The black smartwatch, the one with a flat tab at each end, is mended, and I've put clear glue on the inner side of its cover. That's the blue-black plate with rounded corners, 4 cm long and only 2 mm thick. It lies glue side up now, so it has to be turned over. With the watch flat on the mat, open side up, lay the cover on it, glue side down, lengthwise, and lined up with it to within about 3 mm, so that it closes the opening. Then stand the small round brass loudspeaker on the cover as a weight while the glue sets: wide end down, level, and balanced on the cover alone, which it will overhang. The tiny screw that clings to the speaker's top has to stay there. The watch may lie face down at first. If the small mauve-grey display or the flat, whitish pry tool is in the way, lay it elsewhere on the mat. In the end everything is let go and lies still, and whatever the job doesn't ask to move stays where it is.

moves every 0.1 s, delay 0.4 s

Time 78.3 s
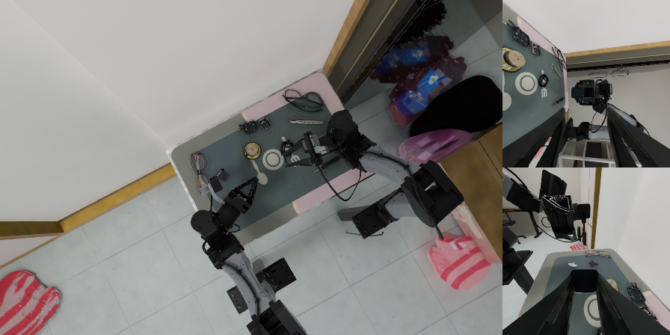C583 R529785291407518469468496594033 L506775276559513580516401504058

R506510519536494480500 L459489488490486539500
R506512517534491478500 L457490487486487539500
R506511517532487477500 L457490486483491539500
R506514516529485476500 L457491484480493538500
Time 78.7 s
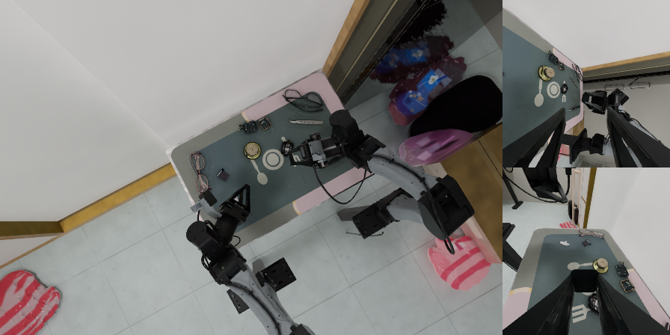C583 R533791294412544482472482594033 L498773270537531588536408517058

R506517516526482475500 L456492484477496536500
R507519515524480474500 L456495483474497534500
R507518515522478475500 L456496482471500531500
R507517514520477475500 L458495481470502529500
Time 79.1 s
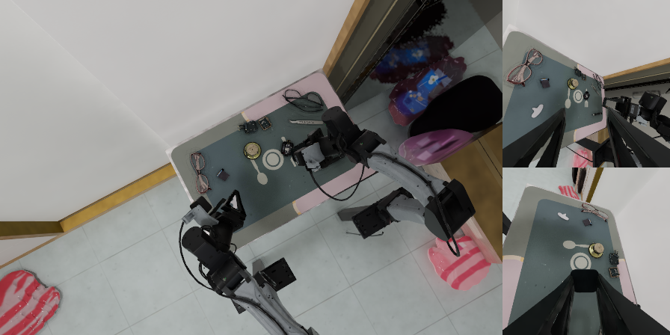C583 R536792297428568491456465583033 L489768264513553584560429536058

R508516513517475475500 L460496483470505526500
R507516512515474475500 L464496484471507524500
R507516513513472475500 L471498488476507519500
R507516512511472475500 L477500492482506514500
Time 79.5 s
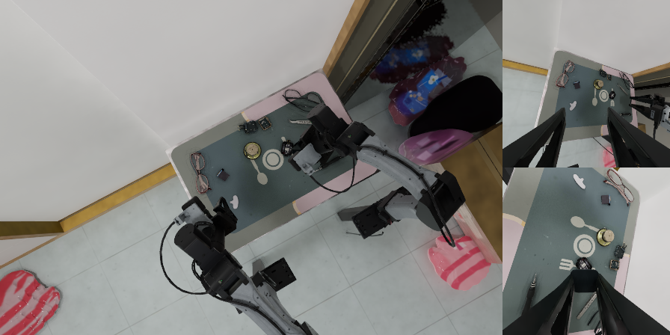C583 R539795300451587495432466565033 L479764258493574567576460552058

R503520513509474478500 L485502496488504509500
R499523514507477481500 L490504499492502505500
R497524512504484487500 L494504500495502503500
R496522509502489491500 L495504501496501502500
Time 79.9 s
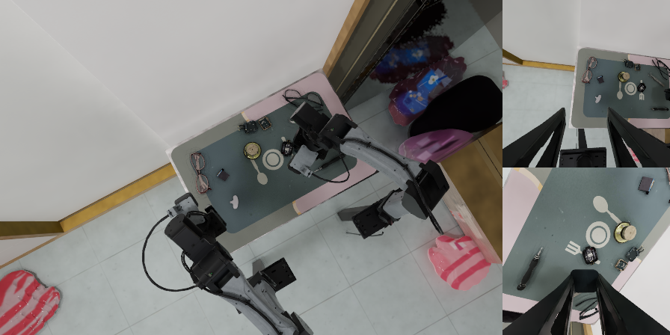C583 R541798302477597497411480542033 L470761253481586547584489554058

R497516504500493495500 L496504502497501501500
R498511501500496497500 L496504502497501501500
R499509499499497497500 L497504503497501501500
R499509499499497497500 L497504502497501501500
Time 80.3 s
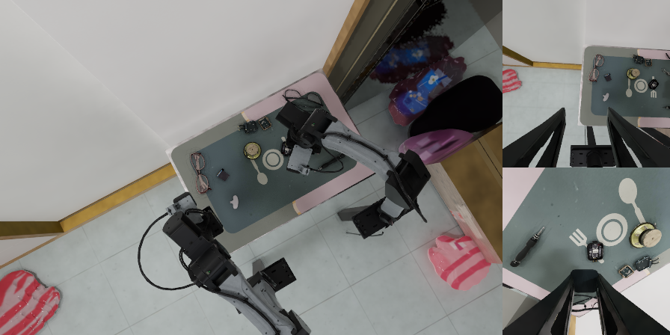C583 R541802306494600501403494522033 L468761252477588542585497553058

R498509499499498498500 L497504502
R498510499498498498500 L497504503
R499510498498498498500 L497504503
R499510498498498498500 L497504503
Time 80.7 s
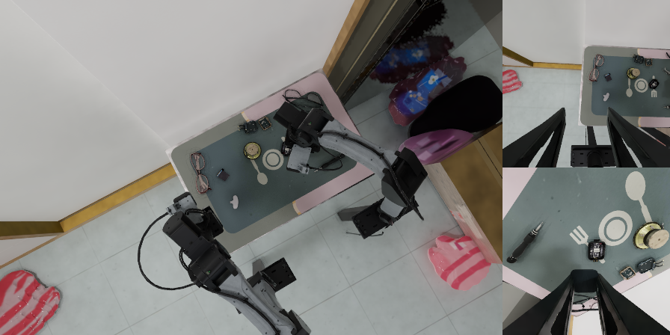C583 R541803307496600502402496520033 L468761252477588542585497552058

R499510498498498498500 L497504503
R499510498498498497500 L497504503
R499510498498498497500 L497503502
R499508498498498498500 L498502501
R498506499
R498506499
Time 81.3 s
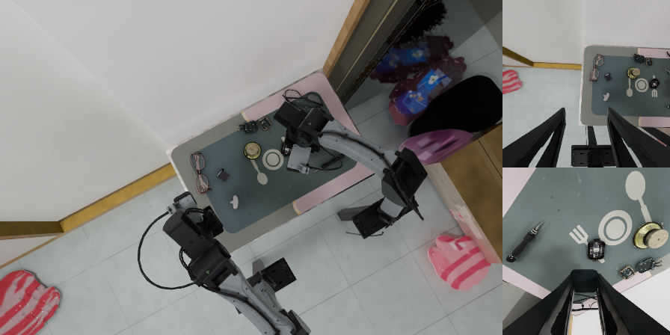C583 R541803307496600502402496519033 L468761252477588542585498552058

R498506499
R498506499
R499506498
R499506498
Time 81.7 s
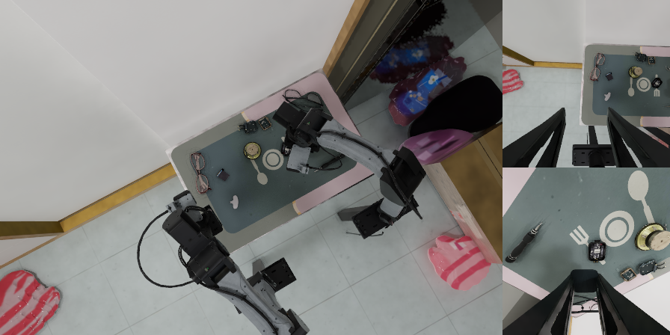C583 R541804307497600501402497518033 L467762252477588540586499552058

R499506498
R499506498
R499506498
R499506498
R494514498499500498500
R490521497
R487525498499501498500
R490524498500503498500
R494519498500504498500
R495516498500504498500
R497516498500504498500
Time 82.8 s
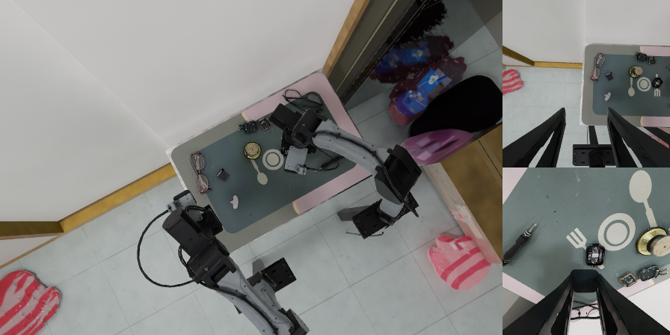C583 R539808307498600500401498516033 L467762253477589540586499552058

R498514499500503498500
R500512499499503498500
R501510499499503498500
R500510499
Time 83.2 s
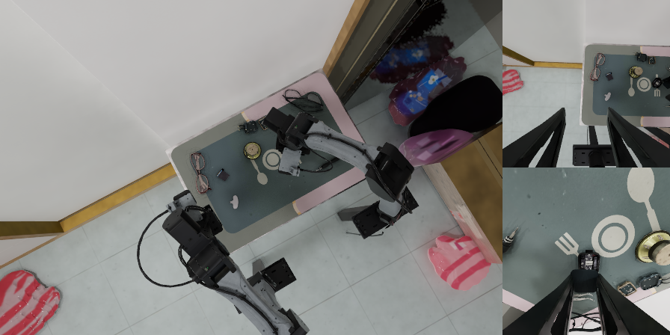C583 R535813306499600501402498517033 L467762253477589540586499552058

R499510499
R499510500
R500510499
R500510499
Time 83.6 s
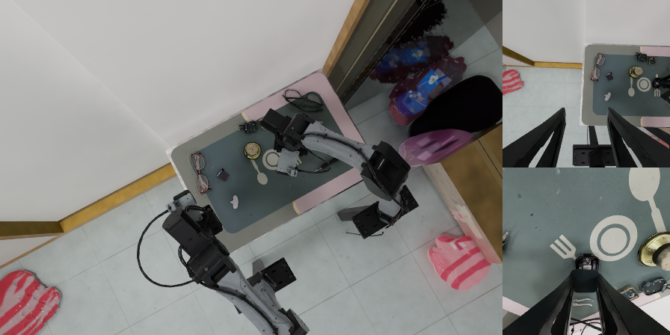C583 R535815306500600500402500518033 L467762253477589540586499552058

R500510499
R500510499
R501509499
R501508499
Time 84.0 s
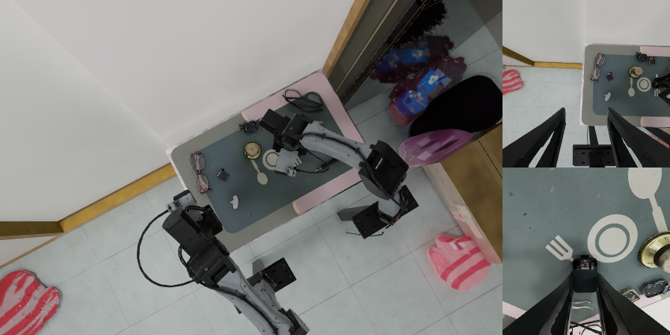C583 R534816306499600501402499519033 L467762253477589540586499552058

R501507499
R501506498
R502506498
R502506498
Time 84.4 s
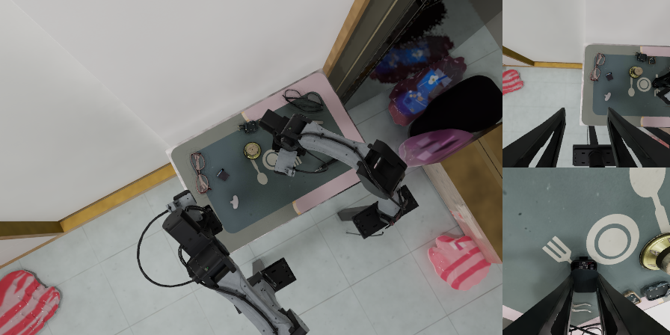C583 R533818307499600500402499519033 L467762253477589540586499552058

R502506499
R502506499
R502506499
R502506499
R502506499
R502506499
R502504498
R503503498
R503503498
R503503498
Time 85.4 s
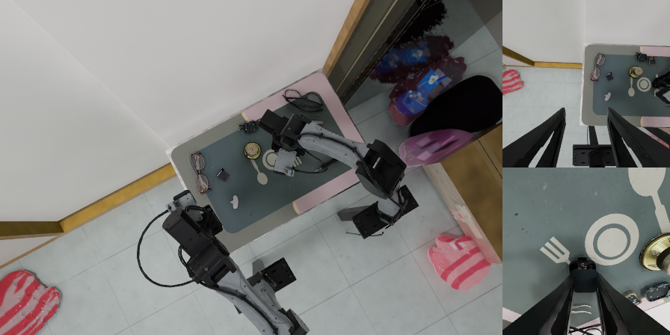C583 R533818307499600500402499520033 L467762253477589540586499552058

R503503498
R503503498
R503503498
R503502498
R503502498
R503502498
R503502498
R503502498
R502502499
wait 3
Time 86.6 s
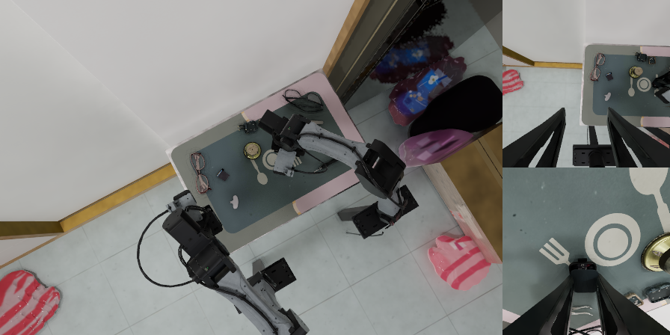C583 R533819306500600500402500520033 L467762253477589540586499552058

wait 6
R500500500500500500516
R500500500500500500516
R500500500500500500509
hold
hold
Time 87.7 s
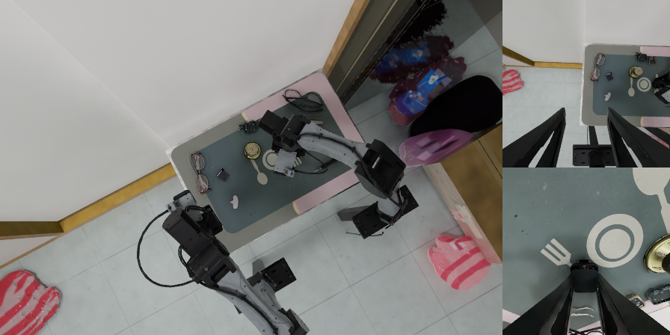C583 R534819306500600500402500520036 L467762253477589540586499552058

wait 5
R498491501502500502500
R496482502503500505500
R501469498503500505500
R505456494503500504500
R488453493502500504500
R467458495502500504500
R444470500502500504507
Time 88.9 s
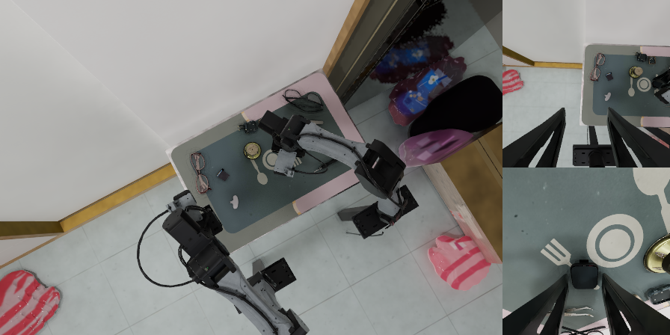C583 R534819306500600500402500520048 L467762253477589540586499552058

R437486500500501501507
R445501502499502500505
R453506504
R470504505
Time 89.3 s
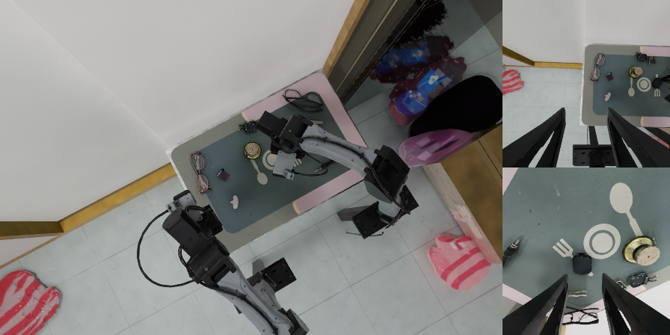C583 R529807304499600501402499519049 L467762253477588540586499552058

R480502505
R489498503
R492495502
R494493502
